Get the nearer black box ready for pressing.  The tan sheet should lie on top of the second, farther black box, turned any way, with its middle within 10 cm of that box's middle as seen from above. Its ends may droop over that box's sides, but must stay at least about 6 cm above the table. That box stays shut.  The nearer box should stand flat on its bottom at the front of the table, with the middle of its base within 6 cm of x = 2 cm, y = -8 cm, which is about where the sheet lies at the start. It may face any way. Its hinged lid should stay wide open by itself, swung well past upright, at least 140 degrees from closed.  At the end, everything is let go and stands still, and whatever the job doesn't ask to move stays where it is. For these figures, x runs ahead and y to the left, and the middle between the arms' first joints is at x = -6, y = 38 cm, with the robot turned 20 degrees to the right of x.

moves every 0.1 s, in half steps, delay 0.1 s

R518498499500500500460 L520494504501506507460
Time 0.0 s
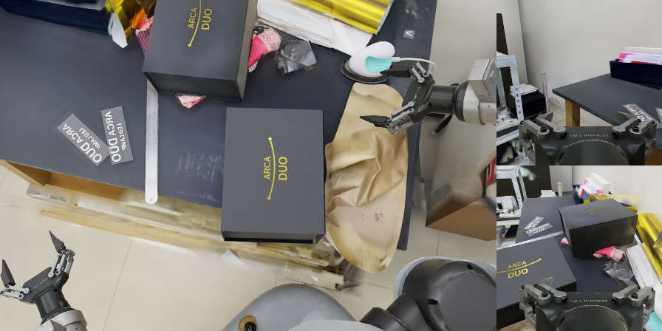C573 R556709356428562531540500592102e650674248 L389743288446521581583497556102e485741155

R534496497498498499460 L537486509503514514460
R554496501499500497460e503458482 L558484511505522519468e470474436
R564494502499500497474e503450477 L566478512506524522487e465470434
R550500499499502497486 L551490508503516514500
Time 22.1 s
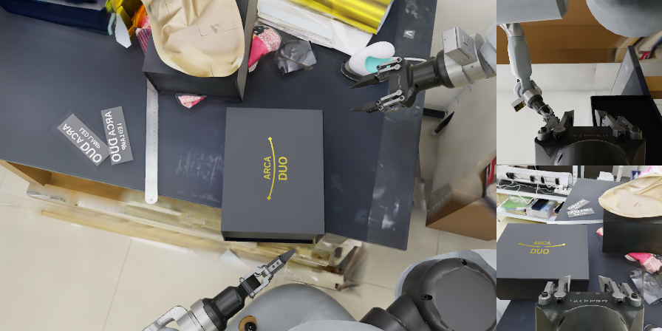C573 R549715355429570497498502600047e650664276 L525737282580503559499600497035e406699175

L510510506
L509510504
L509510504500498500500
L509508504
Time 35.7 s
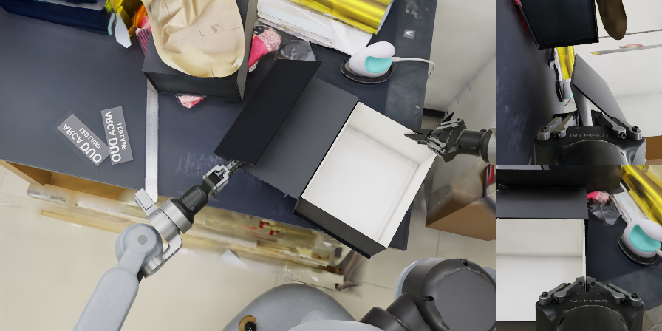C573 R585744350438570534549501587003e649669236 L503744336571501570506400495022e418715202

L499504502e493488512
Le492486510
hold
hold
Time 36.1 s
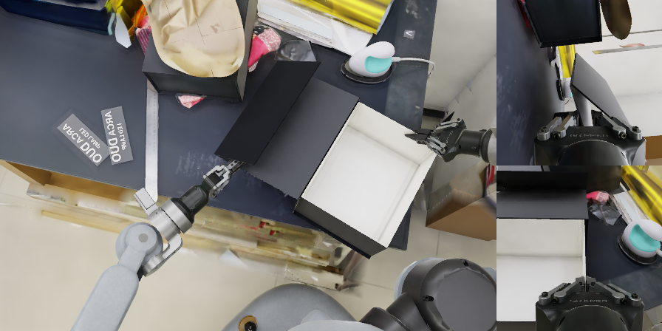C573 R585744350438570534549501587003e649669236 L503745337572501570505400495022e418713204

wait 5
R498500499500500500538 L484500487
R498500499500500500538 L471500475
R515484491500500500530 L458500459
R532468481498502499511 L457498452
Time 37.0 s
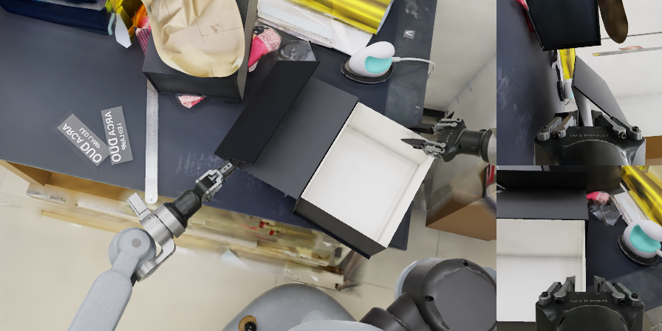C573 R585744350438570534549501587030e649669236 L499745334571500570505400495022e416712201

R528478485 L472498467
R528474484 L481498473e482478486
R536462476e488498465 L479498467e479474483
R544458477e486502460 L468504467
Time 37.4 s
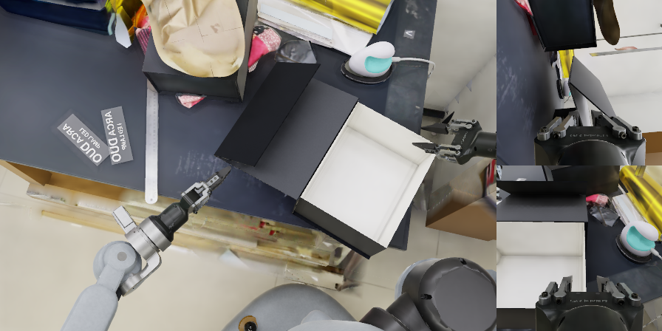C573 R589738347437570533549502587040e648666231 L493744327571500570505400495022e412709195

R531474489 L485502479
R525482491 L492500482
R525482486 L489498480
R526480489e492510482 L483502482e487478495
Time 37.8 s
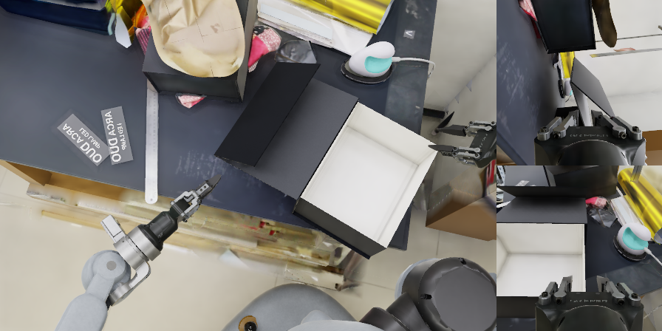C573 R596731342437570534549502587040e645666225 L487744322571500570505400495022e409705191

R521484491e492516484 L491502485e487478501
R517486496 L494502489
R515492495 L496502490
R513494495 L497500492
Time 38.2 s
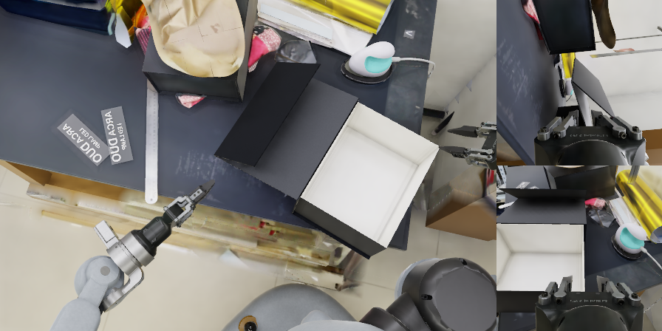C573 R599727341438570534549502587040e644667222 L484744320571500570505400495022e407702190

R510494496 L499500491
R510494496e496512494 L497502490e491482505
R510496496e496512494 L497502492e490480509
R510494497 L496502494
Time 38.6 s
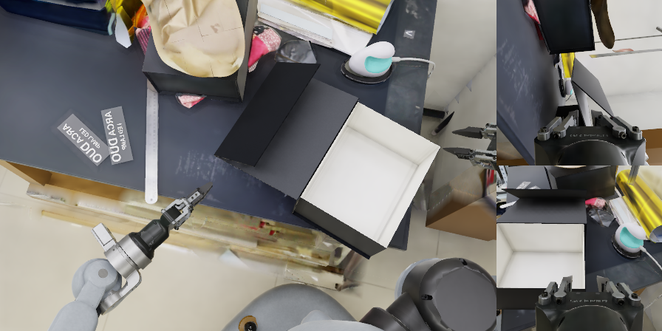C573 R601726340438571533549502587040e644667221 L483744318571500570505400495022e406701189

R507496499 L498502495
R506500500 L502502496
R504502500 L503500497
R503502499 L503502497
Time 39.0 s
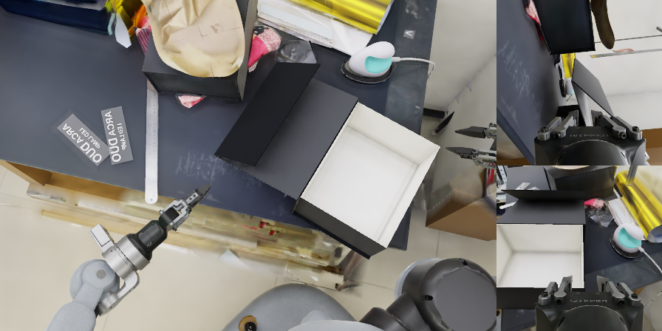C573 R602725339438571534549502587040e643668221 L482744318571500570505400495022e406699189

hold
hold
hold
hold
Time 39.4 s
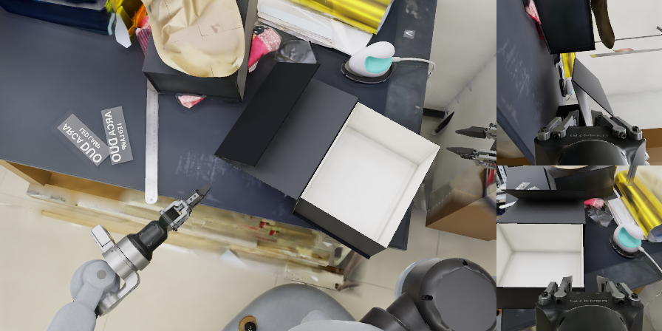C573 R602725339438571534549502587040e643668221 L483744318571500570505400495022e406699189

hold
hold
hold
hold
